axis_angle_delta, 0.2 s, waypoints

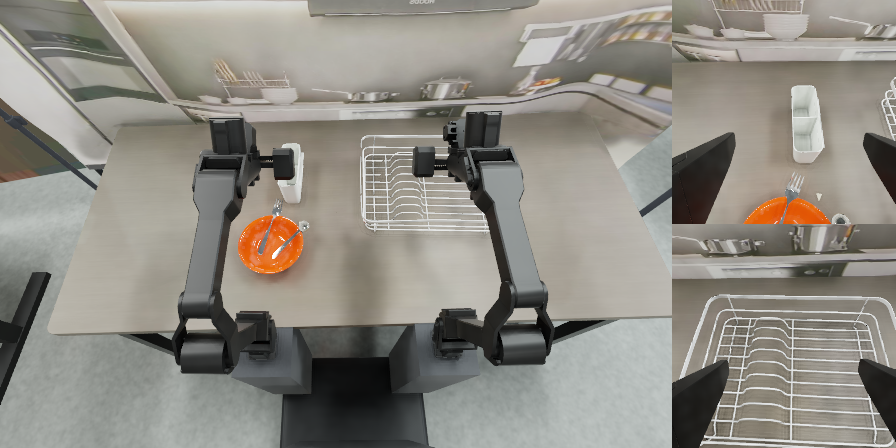R 354 -214 275, 75 2 -66, 1 -100 -2, 86. L 351 212 285, 77 -3 -63, -2 -100 1, 86. Camera -163 26 909, 48 2 -88, -1 -100 -2

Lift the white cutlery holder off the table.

left position: 0.3 -0.3 -1.1
